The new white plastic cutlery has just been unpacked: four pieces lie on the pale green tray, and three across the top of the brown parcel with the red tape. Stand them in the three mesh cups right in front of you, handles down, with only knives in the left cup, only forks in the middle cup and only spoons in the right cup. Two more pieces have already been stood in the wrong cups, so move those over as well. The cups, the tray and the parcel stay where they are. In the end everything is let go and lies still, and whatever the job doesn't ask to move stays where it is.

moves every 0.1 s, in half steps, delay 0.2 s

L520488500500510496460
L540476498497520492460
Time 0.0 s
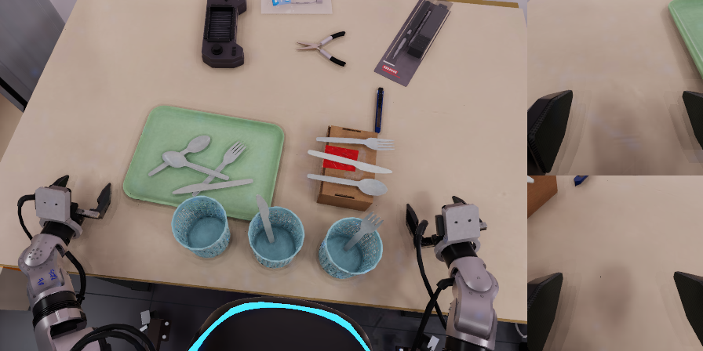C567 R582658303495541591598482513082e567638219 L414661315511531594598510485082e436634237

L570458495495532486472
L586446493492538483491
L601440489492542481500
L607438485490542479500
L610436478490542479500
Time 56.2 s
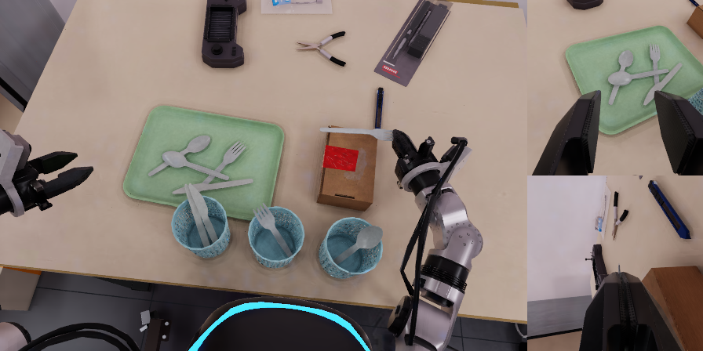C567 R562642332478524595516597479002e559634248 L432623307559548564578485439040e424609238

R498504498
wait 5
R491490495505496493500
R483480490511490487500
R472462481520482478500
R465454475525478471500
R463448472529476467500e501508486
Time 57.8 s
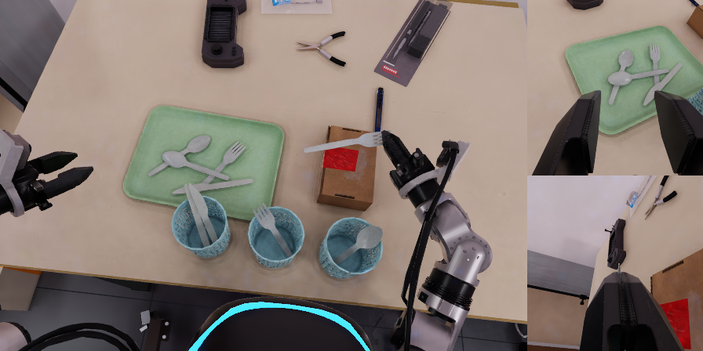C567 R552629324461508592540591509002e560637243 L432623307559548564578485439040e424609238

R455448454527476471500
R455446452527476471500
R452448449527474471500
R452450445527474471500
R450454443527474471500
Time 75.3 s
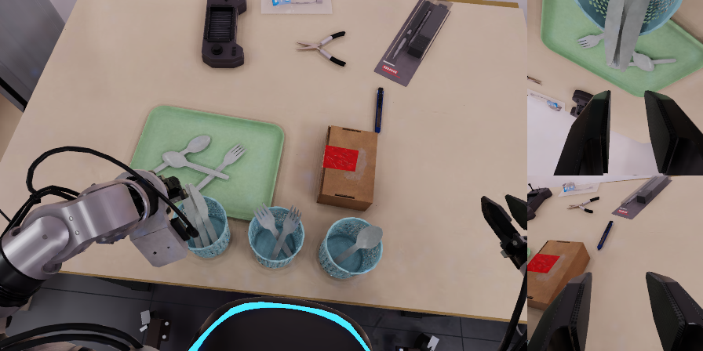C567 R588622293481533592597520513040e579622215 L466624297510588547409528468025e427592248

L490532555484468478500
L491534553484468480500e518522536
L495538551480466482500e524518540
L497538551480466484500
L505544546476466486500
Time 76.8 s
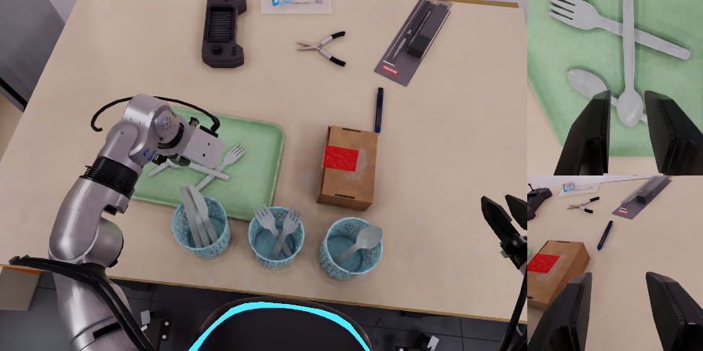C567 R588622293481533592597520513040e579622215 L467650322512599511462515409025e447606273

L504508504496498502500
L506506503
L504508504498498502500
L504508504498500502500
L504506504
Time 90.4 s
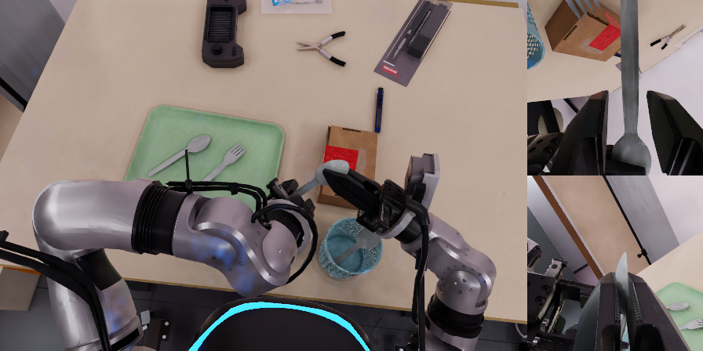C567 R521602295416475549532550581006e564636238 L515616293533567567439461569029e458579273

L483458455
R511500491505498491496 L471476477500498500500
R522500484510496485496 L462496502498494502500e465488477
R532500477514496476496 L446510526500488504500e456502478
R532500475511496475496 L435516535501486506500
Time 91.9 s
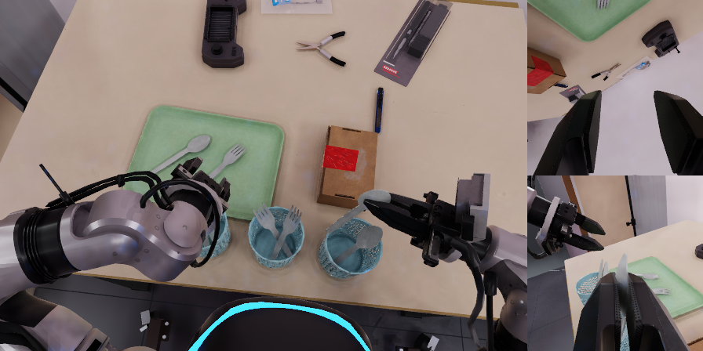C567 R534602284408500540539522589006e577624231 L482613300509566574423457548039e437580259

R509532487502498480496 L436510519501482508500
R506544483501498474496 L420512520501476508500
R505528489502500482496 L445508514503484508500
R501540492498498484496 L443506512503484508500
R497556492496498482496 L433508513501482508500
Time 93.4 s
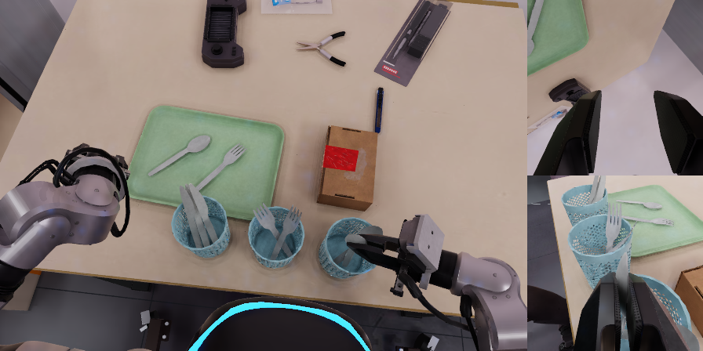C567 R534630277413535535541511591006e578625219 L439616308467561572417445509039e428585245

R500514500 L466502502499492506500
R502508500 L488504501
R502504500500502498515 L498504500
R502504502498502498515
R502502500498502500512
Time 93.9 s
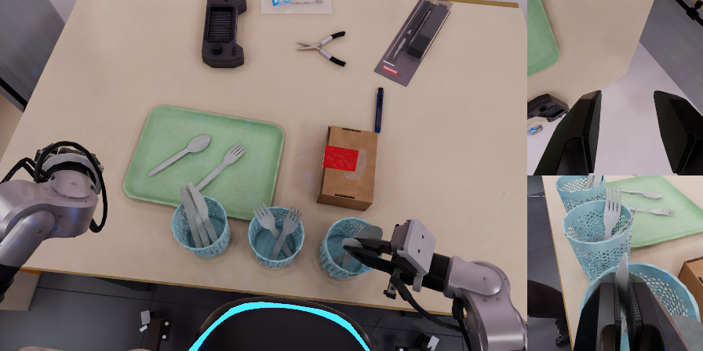C567 R533633277414538536542510590007e577626218 L429616308458560569419442501039e427585243

hold
hold
hold
hold
R510486497
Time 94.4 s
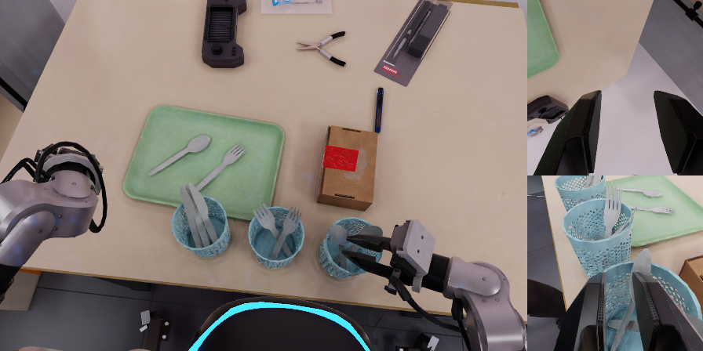C567 R533634277415538536542510590020e577626217 L429617308458560568419441501039e427585243

R515476494
R513476493
R511476493
R512478495
R512480495
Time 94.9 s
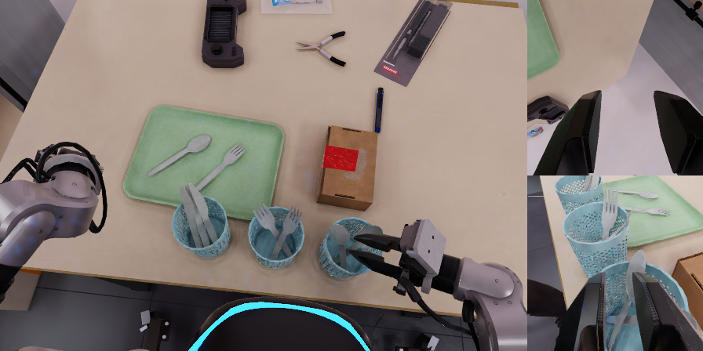C567 R536631276415538537543510590020e578624217 L429617308458560568419441501039e427585243

R512482495
R510484495
R510484495
R510484495
R508488495
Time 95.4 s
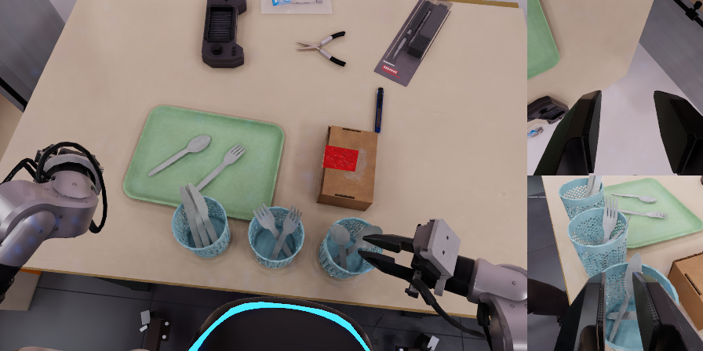C567 R538627275415538537543510590020e579623217 L429617308458560568419441501039e427585243

R504492498
R502496500
hold
hold
hold
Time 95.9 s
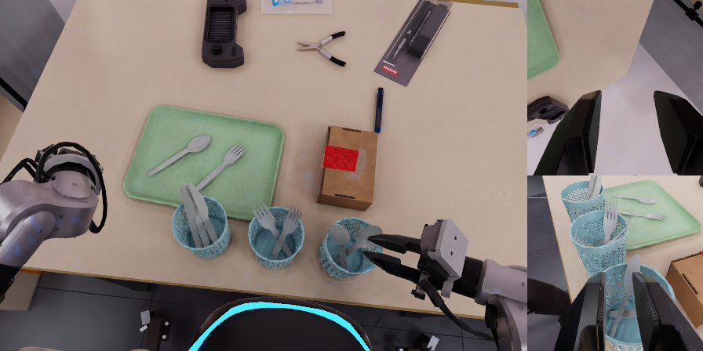C567 R539625275415538537543510590020e579622216 L429617308458560568419441501039e427585243

hold
hold
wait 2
L509514511497506492492
L520528520494512483492
L530544533491518473495
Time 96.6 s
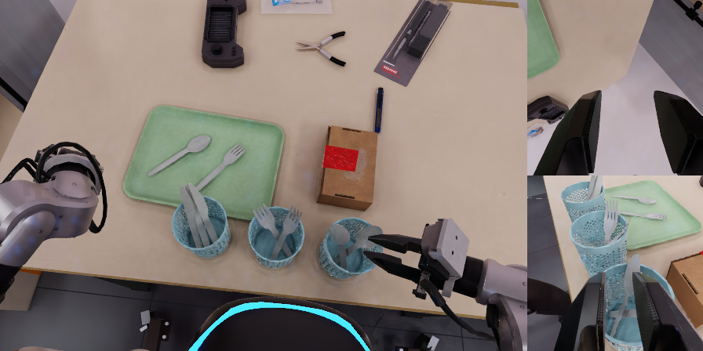C567 R539625275415538537543510590020e580621216 L429617308458560568419442502038e427585243

L536554538487522469500
L539554542487526469500
L540552540487528467500
L538550538487528469500
L538548538487528469500
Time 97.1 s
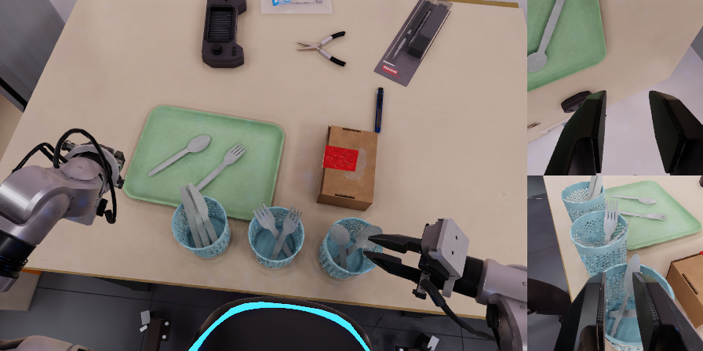C567 R539625275415538537543510590020e580621216 L438628315484574566411461522032e429586248

L538546536487530471500
L534544535487530471500
L534548533487530475500
L529548531488528479500
L517534524493520487500
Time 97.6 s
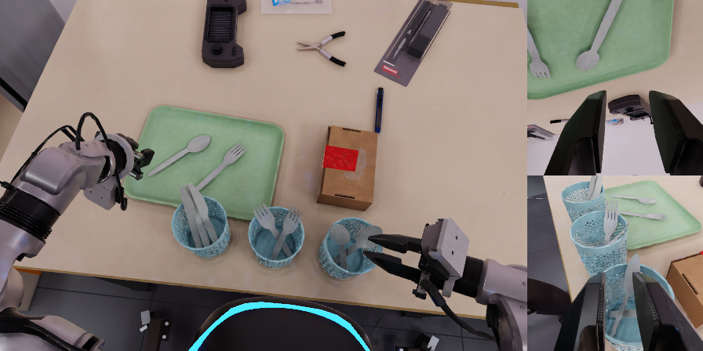C567 R539625275415538537543510590020e580621216 L449641322517582555413487547032e432590257

L508528521497514492500
L504524516500508496500
L505524514500506496500
L501518512500504498500
L499512512502504498500
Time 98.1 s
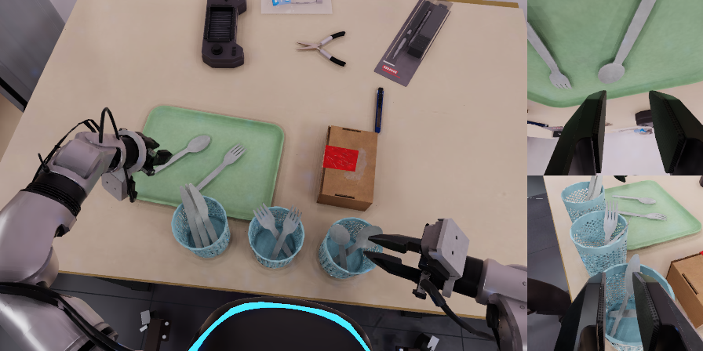C567 R539625275415538537543510590020e580621216 L454651326532583546420498560032e436595264

L499510510
L499508510502502498500e513496513
L501508508e515494512
L501508510500502498500
L497508506
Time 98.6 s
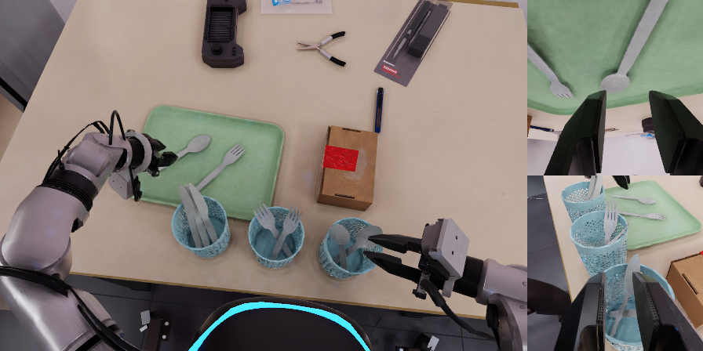C567 R539625275415538537543510590020e580621216 L455655327535583543423499563032e439598267

L495498509
L492494505
L496494502
L496494502
L496494502
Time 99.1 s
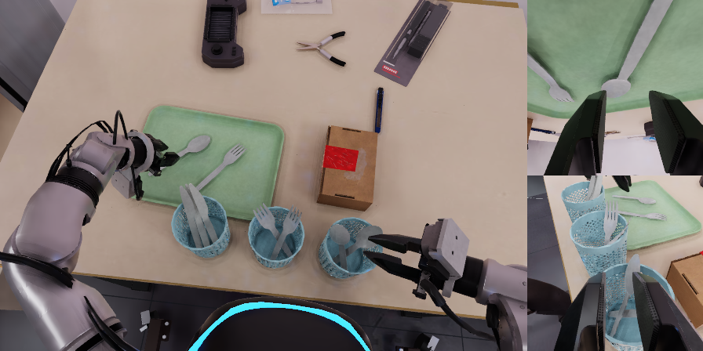C567 R539625275415538537543510590020e580621216 L456657328536583542423500564032e441598269

L496494504
L496494504
L496494504
L500496502
hold
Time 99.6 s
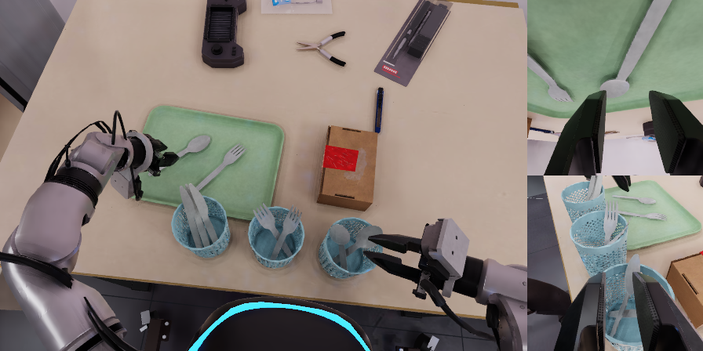C567 R539625275415538537543510590020e580621216 L455657328535583543423500564032e441598269

hold
hold
L507522507494498505500
L512546515489494509500
L504556516487492509500
L491552509489490509500
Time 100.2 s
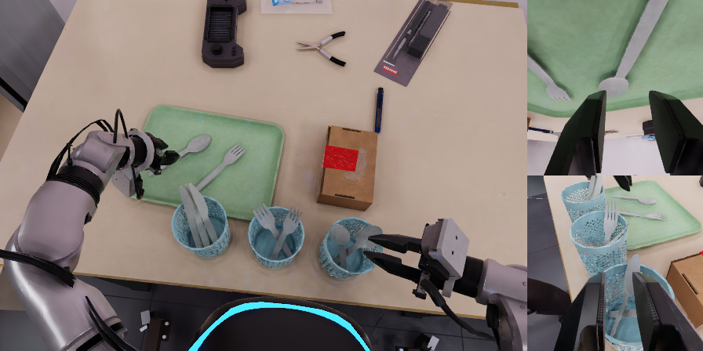C567 R539625275415538537543510590020e580621216 L457658329535584542423500564032e442599269

L492534503494494505500
L492522501
L492514499
L498510498
L497510494
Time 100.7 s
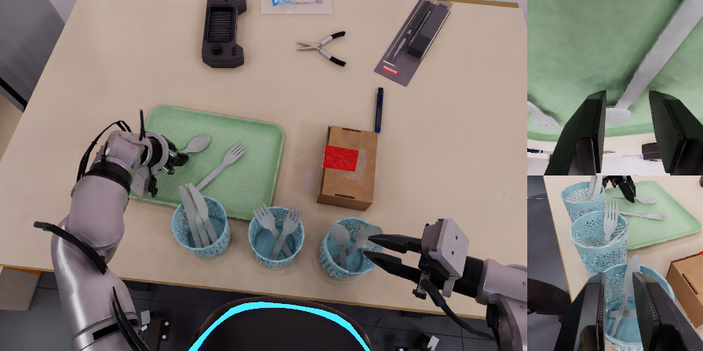C567 R539625275415538537543510590020e580621216 L458666331530587539421500561032e449605274

L497510492
L497510492496500502468
L497510492496500502468
L499510492496500500483
L499510492496500500490
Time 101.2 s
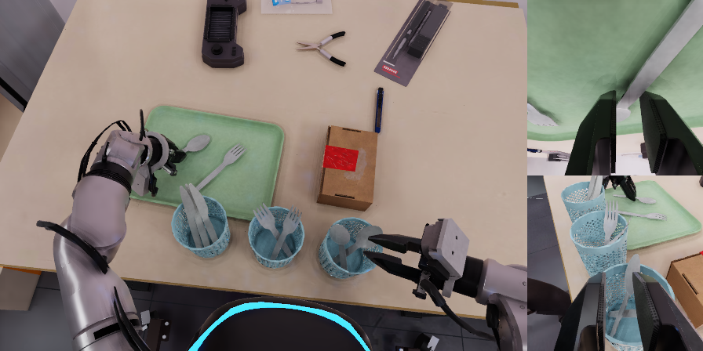C567 R539625275415538537543510590020e580621216 L458666332530587540421499561014e450606274

L499508494496500500490
L499508494496500500490
L499488492
L497470490
L495450490
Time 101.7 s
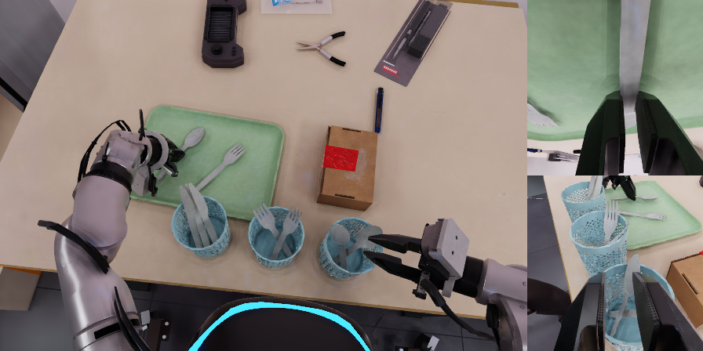C567 R539625275415538537543510590020e580621216 L457666332530587540421500561011e449605274

L496430502
L499444508506500501490
L501470508
L501484510506500499490
L499480514508500499490
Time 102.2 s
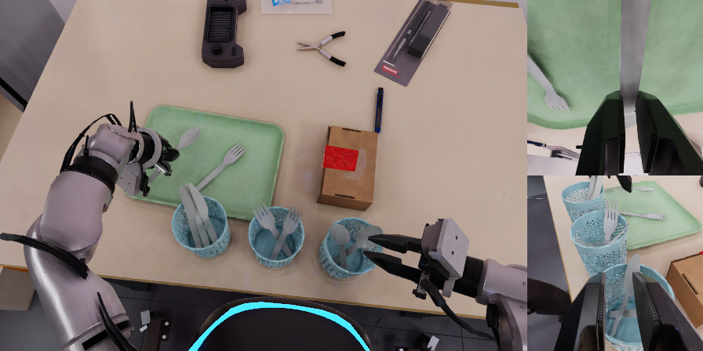C567 R539625275415538537543510590020e580621216 L457659328530589536421502561011e446599272

L499480514508500499490
L499480514508500499490
L499484512508500499490
L501488510506500499491
L503494506e504490504
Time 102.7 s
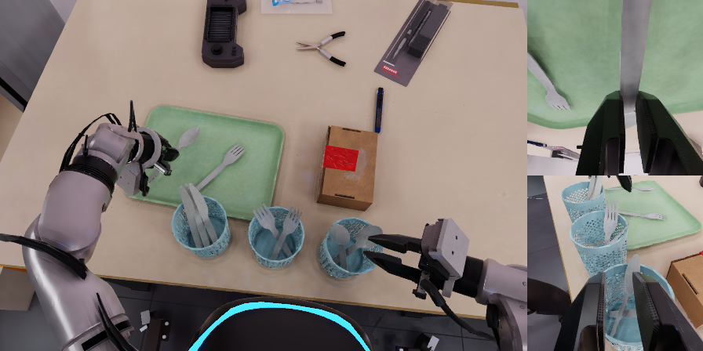C567 R539625275415538537543510590020e580621216 L456658329530588537421501561011e446598272

L502496504
hold
L496504496
L498504498
hold
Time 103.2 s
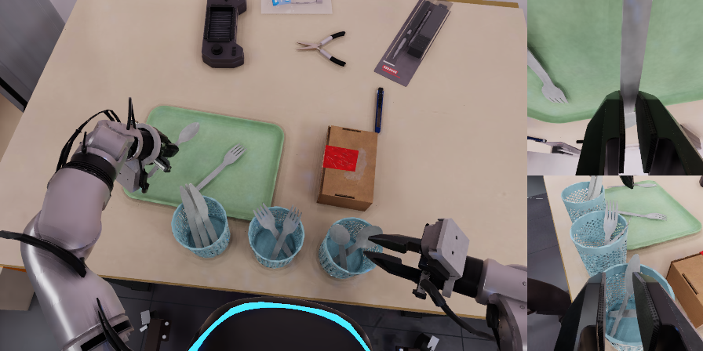C567 R539625275415538537543510590020e579621217 L457656330530587539421500561011e446597272

R499494506507498505540 L516492500503508494491
R497486512513498513540 L533482505507514487491
R498480520522498522527 L553468505512524479491
R499478524527498527508 L567456509517530474491
R500476524529496529500 L577448506519534472491
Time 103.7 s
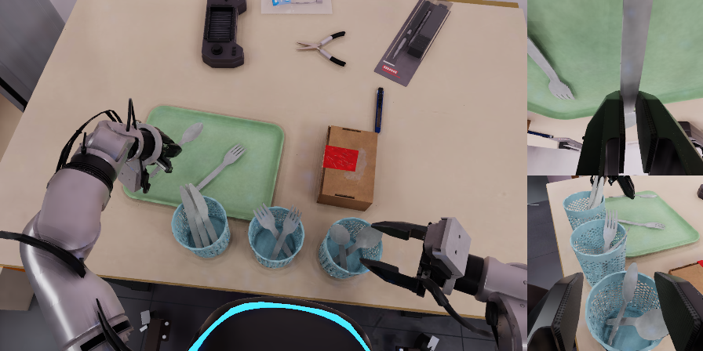C567 R539623276413531537542508591056e579623217 L459655330535585539424502565011e446597272

R502478522529494529500 L577444506521534474491
R504478518529494527500 L574442500523534473491
R502480516529494527500 L574442498523536473491
R499480514529492527500 L576440492523536473491
R497480512529490527500 L575444488524536475491
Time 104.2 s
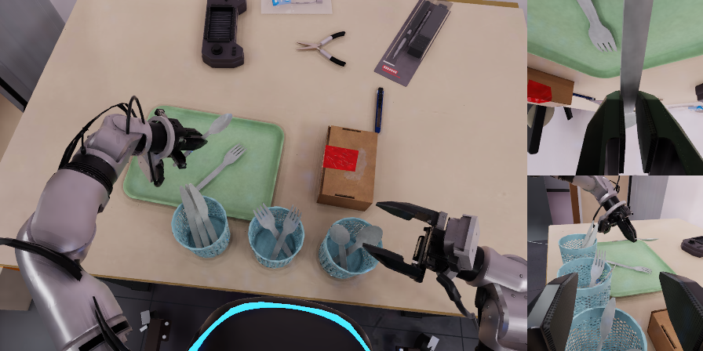C567 R539618282408502539539496592060e574631221 L474646330560571537442506581011e445596271

R487478511529488525500e481518528 L574446480524536475491
R477476512531488525500e479514532 L572448478524536475491
R453468515524488522500 L566452475520534478491
R435466517518488518500 L558456474518530480491
R431468515513490513500 L550462475516526484491
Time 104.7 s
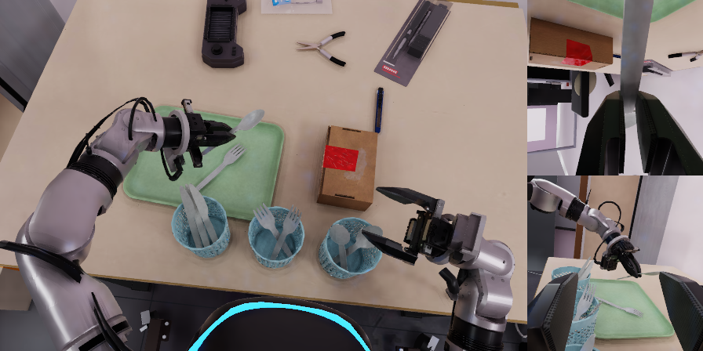C567 R537613285408476531535483592060e569636228 L489636327579554529465500594011e445596271

R452482507509492507500 L555460468518528482491
R474494501 L560456462522532480491
R488498497 L563450449524536475491
R490496497 L562448443524538475491
R492496497 L556450436522538476491e504494502
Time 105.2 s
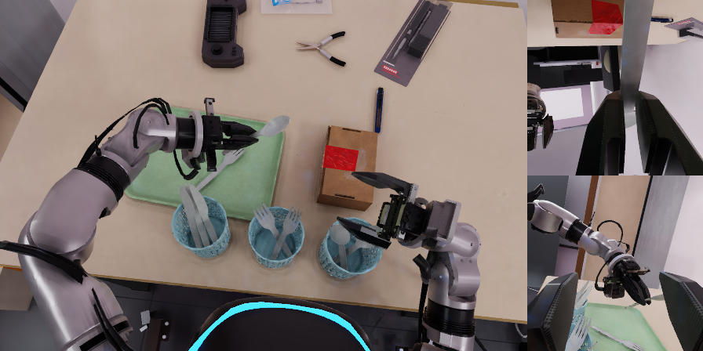C567 R529608288409467525533479592060e565638233 L500629321590540518484491598010e445597272

R492496497 L551452432522536476491
R494498497e508494499 L537466450512526481491
R496498498e510494497 L529468451512524481491
L525470453512522483491
L526468445512524483491
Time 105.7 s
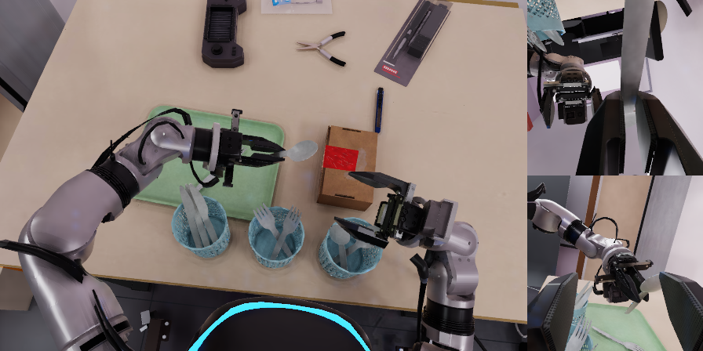C567 R528608288408467524532478592060e565638233 L510621309597525499506479598010e445596272

L518476464509516487491
L513478470507512489491
L511482473507512489491
L513482469507512489491
L511482473507510489491e504488502
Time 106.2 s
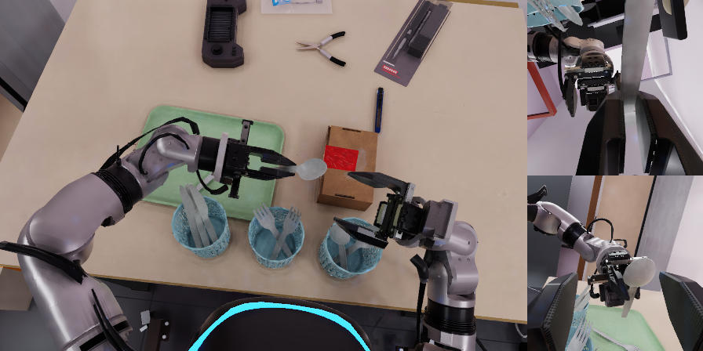C567 R527608288409467523531478592060e565637233 L514618301598517488516472595010e445597272

L510482477505510491491e506486501
L506486481503508492491
L508486481503508492491
L510484479503508492491
L508488481503506494491
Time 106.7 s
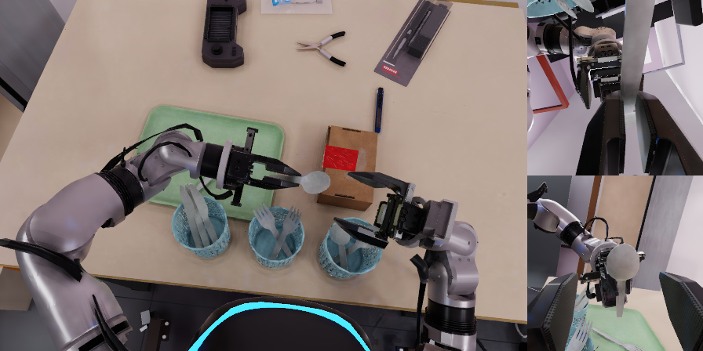C567 R528608288409467523531478592060e566637233 L515616297598513483521468592010e445596272

L507490487502504496491
L503490494
L504490498
L504490498
L502490498
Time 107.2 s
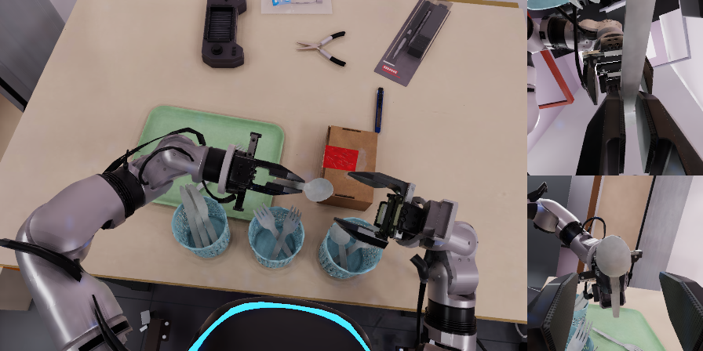C567 R528608288409467523531478592060e566637233 L516615294597511480523466591010e445596272

L502492498
L502494500
L502494500
L502496500
hold
hold
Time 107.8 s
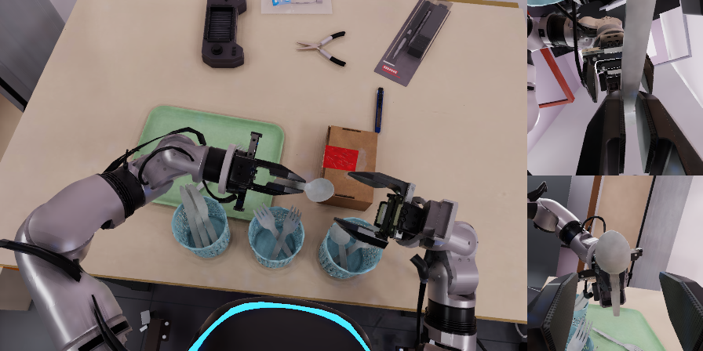C567 R528608288409467523531478592060e566637233 L516614294597511480523466591010e445595272

hold
R482494504
R468490505500502498500
R460486504
R472492503
R476492504
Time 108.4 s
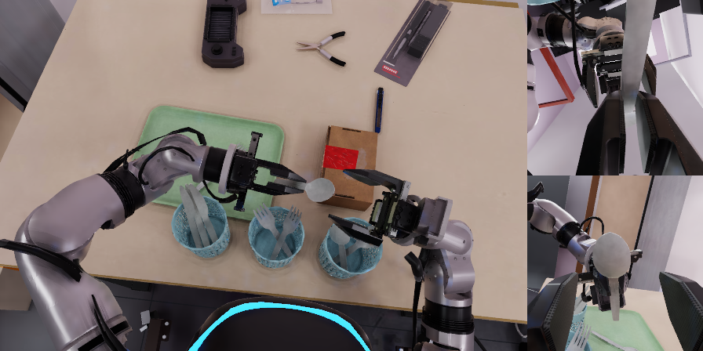C567 R525607289409467525533479592060e565637234 L516614294597510480523466591010e445595272

R478492504502500496500
R478492502
R480494502
R482494502
R482494502
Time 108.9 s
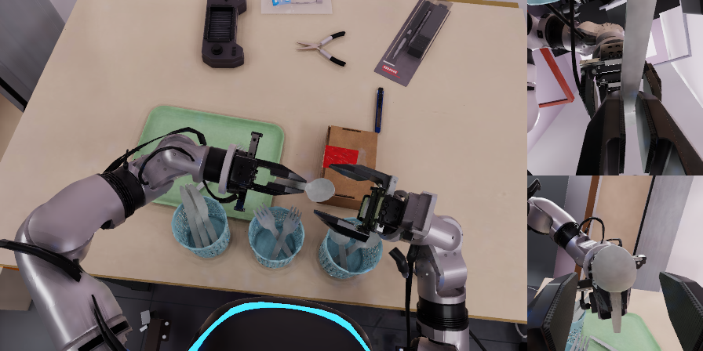C567 R521605289408468525532478592060e565637235 L516614294597510480523466591010e445595272

R482494502
R484494502
R490496501
R494498499
R496498498502500498460
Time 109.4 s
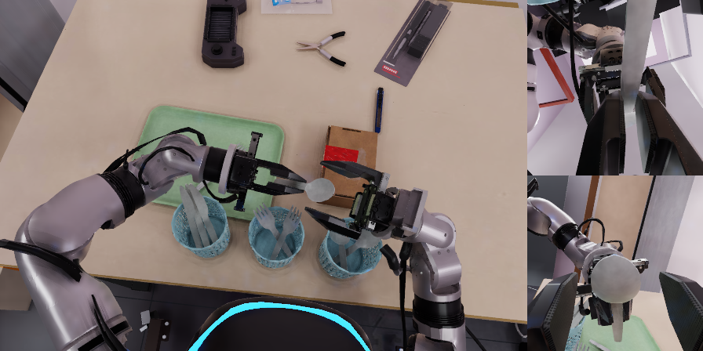C567 R518604290408469525532478592060e564637237 L516614294597510480523466591010e445595272

R496498498502500498460
R496500500502500498460
R498500502502500500470
R498498500500500500470
R498498500500500500470
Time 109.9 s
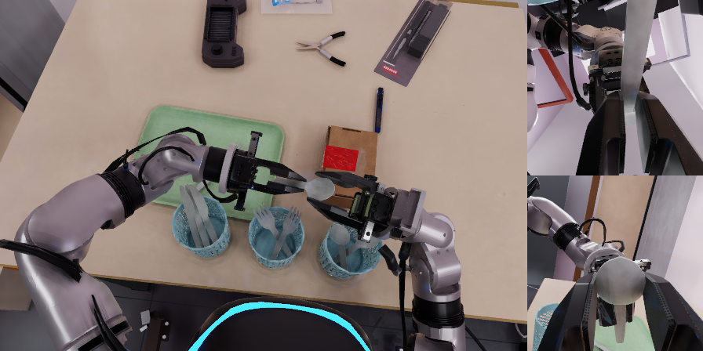C567 R517604290408469524532477592031e564637237 L516614294598510480522466591010e445595272

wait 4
L500500500500502500520
L500500500500502500520
L500500500500500500515
L497498506
L498498504
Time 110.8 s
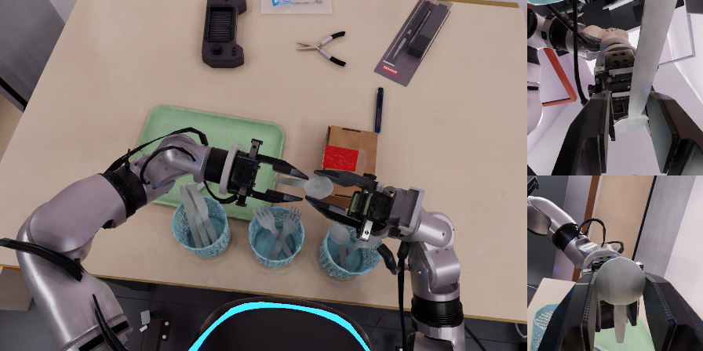C567 R517604290408469525532477592031e564637237 L517614293597511478524466591028e446595272

hold
hold
L482498504
L469498507
L449494511
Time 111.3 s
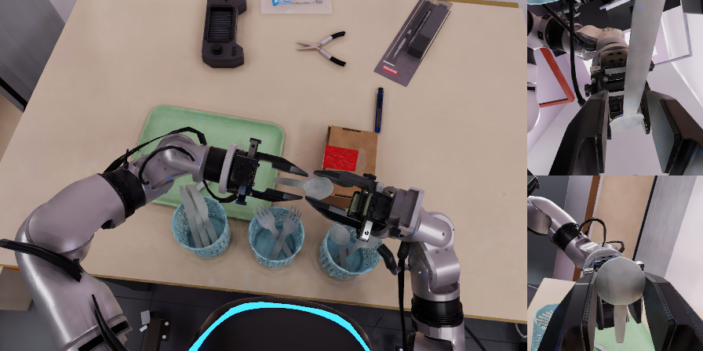C567 R517604290408469524532477592031e564637237 L516614294597511479523466591029e445595271

L441494514
R520492478499496490490 L444488522504494500500
R538482458496494480490 L455482527510490503500
R532480462497494486490 L472486521508492503500
R530480457494492485490 L462488524509488505500
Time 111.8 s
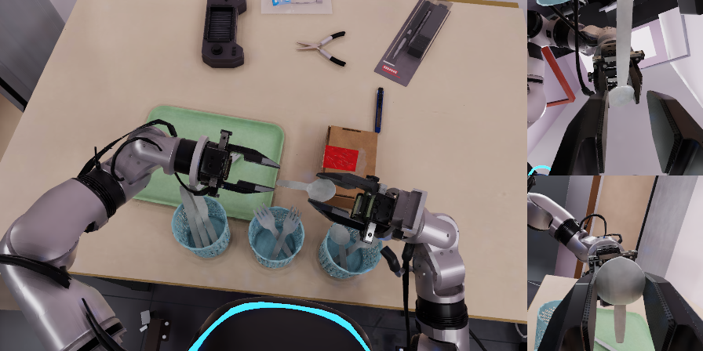C567 R519604288407474524530476592031e566636236 L506612297598512481522464591029e441595269

R535484448492492479490 L447488532509480507500
R535486450489494475490 L445488532509480507500
R527490455490494479490 L440496526505480508511
R526494459490496477490 L430506525501476508511
R526500459489496475490 L422508526501472508506
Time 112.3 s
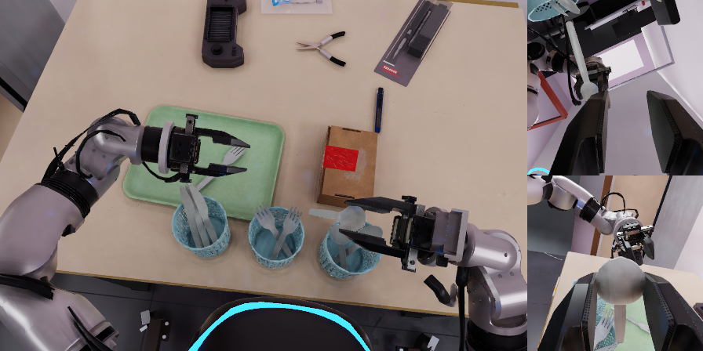C567 R526601278402492520521478595031e576627229 L496609303598517494513458590031e437593265

R525510469489498473490 L420516522499472510500
R524522481491500473490 L417518519499472510500
R525528489491504473490 L417520515499472508500
R522550498491506475490 L421520512499472508500
R519568504487506475490 L419520510499472510500
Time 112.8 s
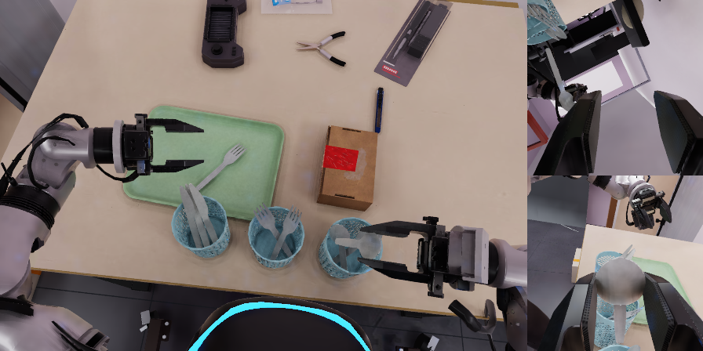C567 R531604271402513516514482597031e580620224 L479610308596523514497456590039e433591259

R515580508487506475490 L420520508499472510500
R511586511488506477490 L420520506497472510500
R511586513492508479490e500498482 L420518504497472510500
R512586515494508481490e500498484 L418518503497472510500
R509558513497508486490 L444516502497480508500
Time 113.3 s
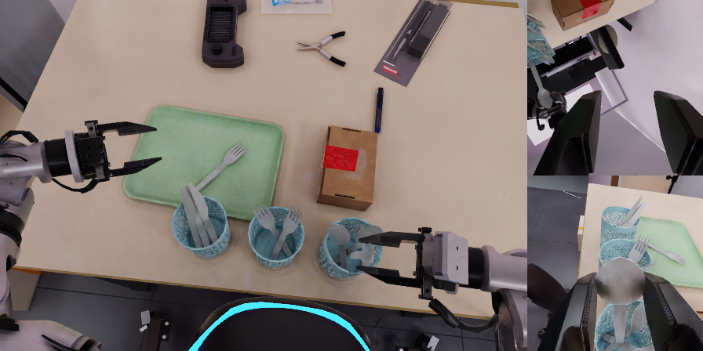C567 R534619271407532517514489598031e581619220 L462613310589529534482455587039e429591253

R507544511497506492490 L440514500497480508500
R505540510497506494490 L429516497497476510500
R505542510497508494490 L419516496497472512500
R505528508498506496490 L417516495497470514500
R507514505 L417516493495470515500
